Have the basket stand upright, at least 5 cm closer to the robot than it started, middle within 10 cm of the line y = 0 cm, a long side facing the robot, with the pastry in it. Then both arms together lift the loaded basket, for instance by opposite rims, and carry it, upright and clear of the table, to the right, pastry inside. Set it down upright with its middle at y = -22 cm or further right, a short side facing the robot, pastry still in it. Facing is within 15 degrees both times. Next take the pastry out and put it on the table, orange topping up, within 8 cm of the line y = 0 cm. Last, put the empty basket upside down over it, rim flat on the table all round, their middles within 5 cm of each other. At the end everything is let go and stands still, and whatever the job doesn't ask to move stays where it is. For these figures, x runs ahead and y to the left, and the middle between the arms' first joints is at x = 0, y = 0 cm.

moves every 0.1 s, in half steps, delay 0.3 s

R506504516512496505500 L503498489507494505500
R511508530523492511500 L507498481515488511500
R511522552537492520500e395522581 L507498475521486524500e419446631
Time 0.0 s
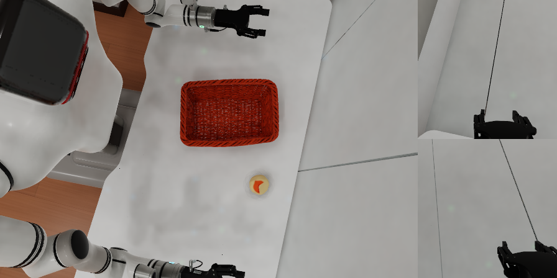C581 R522665192595471491497522402062e429642221 L543676363597487481479487403062e453641369

R511524552547492525500 L504496478532484533500e414446611
R507520547562494528500e374498521 L502494472536486535500e421454573
R506524551569494529500e396490513 L500498470533490534500e433472533
R498526531555500529500 L501508477525492534500
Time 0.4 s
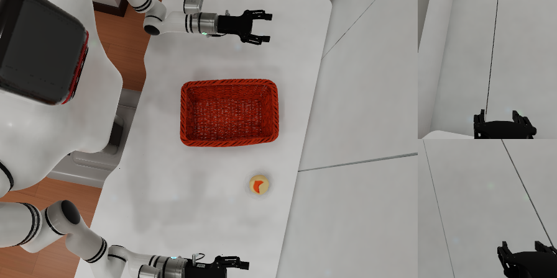C581 R525666198598480494501534406062e421645232 L546676359599494488488496401062e445638380

R499526517547502528500 L502512482524494532500
R504522526545500527500 L501510475524498532500
R504520523542502526500 L500510473521500532500
R504520523542506526500 L502508469517502534500
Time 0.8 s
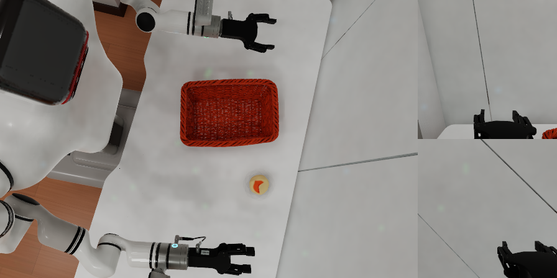C581 R528669209600502495495572431062e403643234 L548675353598519497493522403062e433633387

R506518522544508528500 L503508468518504535500
R510516523544508528500e518476412 L506508468518508535500
R510514523542508526500 L507506472521510532500
R510518529545512527500 L509504474522514531500
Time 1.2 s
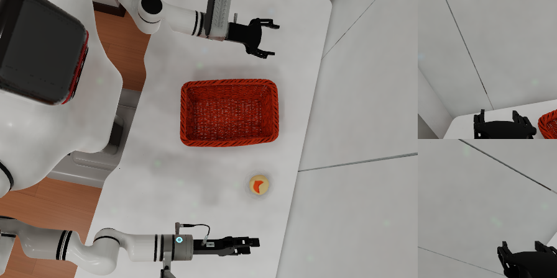C581 R530672215598522497479590461062e398640223 L548676348591540503486539409062e432634384

R510516529542514526500 L509502471520516531500
R511516533544516528500 L509502474521520530500
R511516533542518526500 L507502472521522530500
R512514532540520526500 L509502474518522529500
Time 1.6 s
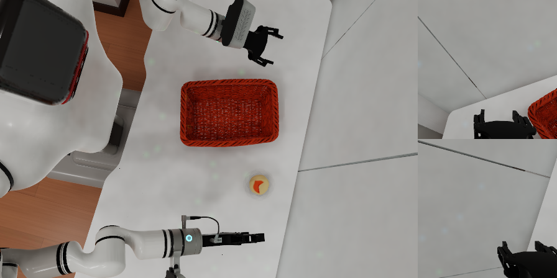C581 R531676220591541500459591494062e404636209 L549678343579561504468547418062e453631388

R512516535541522528500 L510502475518524529500
R513514539541524528500 L510504475517526528500
R512518540538526528500 L509504474516526526500
R513520542537528529500 L509504474514526528500
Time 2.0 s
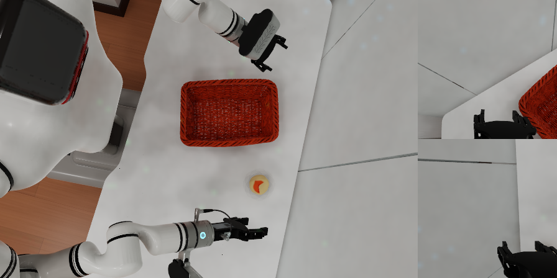C581 R533680226581559502443577528062e416637207 L550679338564577503445548432062e474623388

R512520543535528530500 L507504472513528529500
R513518547534528529500 L509504471510530526500
R513520547531530529500 L509506468509530525500
R514524549528532528500e579476526 L509506468509530525500
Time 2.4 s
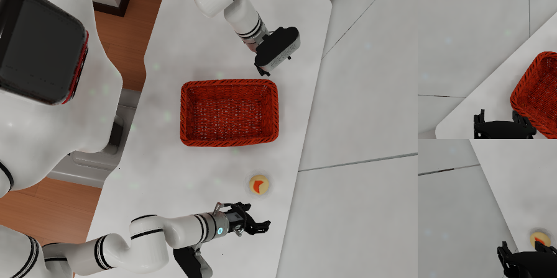C581 R535685232567574504439552560062e430638212 L551682334547588502424542451062e488613383

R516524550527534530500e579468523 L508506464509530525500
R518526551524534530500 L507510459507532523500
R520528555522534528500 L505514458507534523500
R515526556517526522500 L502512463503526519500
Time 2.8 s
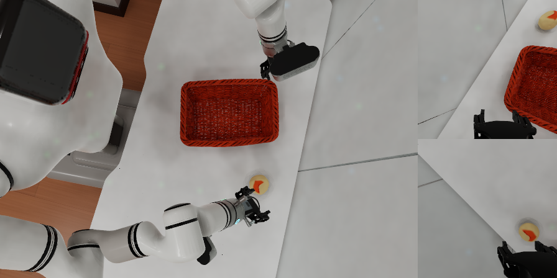C581 R537691240551586508450523583062e446635219 L553684329530595501408529473062e497605375

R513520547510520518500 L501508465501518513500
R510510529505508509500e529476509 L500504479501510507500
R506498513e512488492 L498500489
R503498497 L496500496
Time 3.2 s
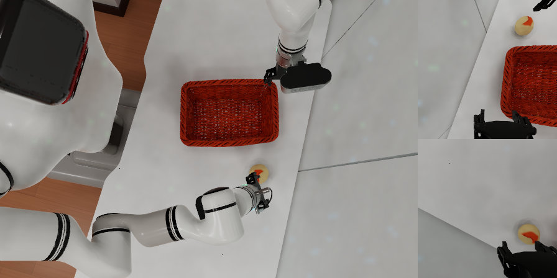C581 R540697249536593509469502595062e459629226 L555686323516599501401516495062e503601362

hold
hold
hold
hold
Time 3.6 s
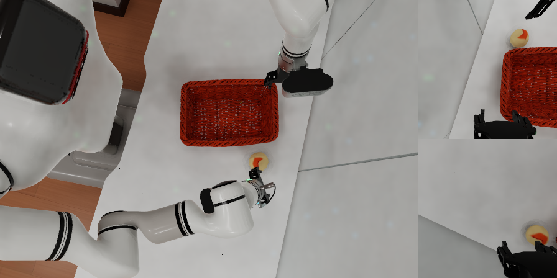C581 R541698251534593510470500596062e462626228 L555687321514599501401514497062e504601358

R495500512500492500500 L495504497500500500479
R490500522501484499500 L489508494500500500479
R488500529501476499500 L489512497500500500487
R486504529501470499500 L490514498
R487502530503468497500e498494477 L493514498
